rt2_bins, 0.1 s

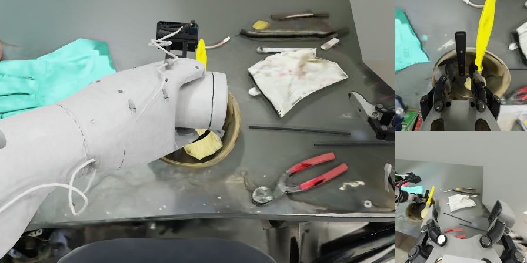R 459 -352 259, 94 24 -25, 25 -97 1, 120. L 524 -58 68, 44 -2 -90, -5 -100 0, 33. Camera 147 -7 875, 36 -9 -93, -4 -100 8

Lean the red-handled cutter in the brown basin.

0 128 128 128 128 128 128 0 128 128 131 128 128 128 184
